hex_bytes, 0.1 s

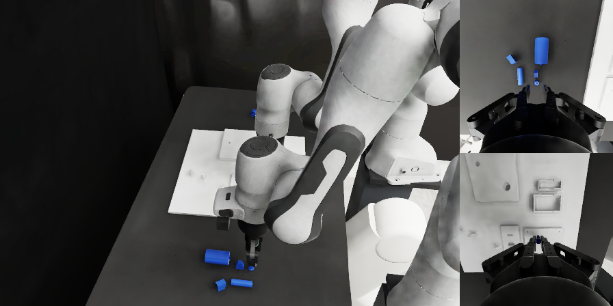R 109 823 896, -1 100 0, 99 1 -11, 12. L 55 819 609, 0 100 0, 11 0 99, 32. Camera 880, 0 64 77, 100 0 0

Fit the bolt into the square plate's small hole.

8007FE80E800800800FFB800800800800800800A00
